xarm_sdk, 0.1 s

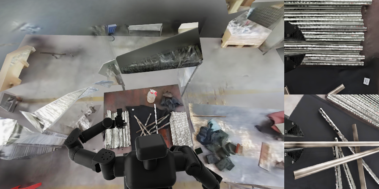R 123 -51 23, 32 46 -83, 44 -85 -30, 26. L 312 213 96, 9 1 -100, 6 -100 0, 28. Camera 61 35 1336, 42 -2 -91, -6 -100 0
right.set_servo_cartesian([122.6, -50.9, 22.7, -159.9, -28.4, 17.4])
right.set_gripper_position(206)
left.set_servo_cartesian([312.0, 213.2, 95.8, -179.9, -4.9, 3.4])
left.set_gripper_position(216)

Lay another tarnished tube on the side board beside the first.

right.set_servo_cartesian([120.5, -46.8, 14.7, -159.7, -28.3, 17.4])
right.set_gripper_position(186)
left.set_gripper_position(215)
